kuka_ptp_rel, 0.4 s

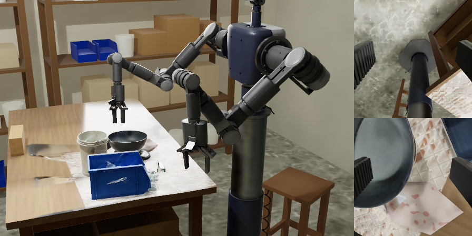R joints -52 72 92 -81 36 115 -13, 578 -319 141, 8 33 -94, 32 -90 -29, 74. L joints -129 -106 88 -104 22 146 -32, 444 415 204, -8 0 -100, 66 -75 -5, 75. Camera 973 1687 908, -31 -89 -34, -94 33 0

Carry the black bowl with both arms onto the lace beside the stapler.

R: PTP_REL {A1 0.01, A2 0.06, A3 0.13, A4 0.04, A5 -0.23, A6 0.06, A7 -0.02}
L: PTP_REL {A1 -0.28, A2 -0.12, A3 0.33, A4 0.34, A5 -0.31, A6 -0.54, A7 -0.07}
